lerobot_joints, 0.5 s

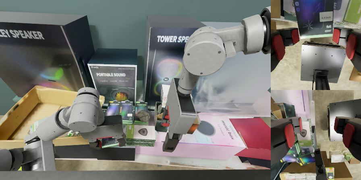R joints 35 91 143 87 132 -62 -18, 407 -162 259, 0 0 -100, -99 13 0, 106. L joints -124 -105 158 -105 -26 127 -91, 425 133 107, 10 0 -99, 8 -100 1, 87. Torso joints 553. Base. Camera 133 1 803, 74 -2 -67, -1 -100 2
{"right_j1.pos": 34.5, "right_j2.pos": 91.4, "right_j3.pos": 143.0, "right_j4.pos": 86.5, "right_j5.pos": 132.3, "right_j6.pos": -61.8, "right_j7.pos": -18.2, "right_grip.pos": 100, "left_j1.pos": -123.8, "left_j2.pos": -105.2, "left_j3.pos": 158.4, "left_j4.pos": -105.5, "left_j5.pos": -25.9, "left_j6.pos": 127.0, "left_j7.pos": -91.2, "left_grip.pos": 82, "t1.pos": 552.9, "forward.pos": 0.0, "left.pos": 0.0, "turn_left.pos": 0.0}

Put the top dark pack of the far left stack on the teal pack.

{"right_j1.pos": 34.5, "right_j2.pos": 91.4, "right_j3.pos": 143.0, "right_j4.pos": 86.5, "right_j5.pos": 132.3, "right_j6.pos": -61.8, "right_j7.pos": -18.2, "right_grip.pos": 100, "left_j1.pos": -126.4, "left_j2.pos": -105.2, "left_j3.pos": 158.5, "left_j4.pos": -105.1, "left_j5.pos": -29.0, "left_j6.pos": 126.9, "left_j7.pos": -92.9, "left_grip.pos": 69, "t1.pos": 552.9, "forward.pos": 0.0, "left.pos": 0.0, "turn_left.pos": 0.0}
